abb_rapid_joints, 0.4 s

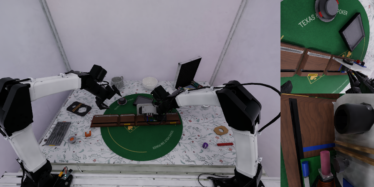R joints 43 117 80 -26 2 -51, 355 -75 37, 36 27 -89, 93 2 38, 19. L joints -27 102 81 -39 17 -64, 373 162 137, 30 -47 -83, 45 -70 55, 94. Camera -167 -1 655, 76 2 -65, 2 -100 0
T_ROB_R: MoveAbsJ [43.3,117.3,79.8,-25.7,2.2,-51.2], vmax, fine, tool0;
T_ROB_R: g_MoveTo 19.2;
T_ROB_L: MoveAbsJ [-26.8,102.5,80.5,-39.1,16.6,-63.6], vmax, fine, tool0;
T_ROB_L: g_MoveTo 94.5;

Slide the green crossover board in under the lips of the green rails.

T_ROB_R: MoveAbsJ [42.9,117.7,80.7,-26.3,2.2,-51.5], vmax, fine, tool0;
T_ROB_R: g_MoveTo 6.2;
T_ROB_L: g_MoveTo 94.6;
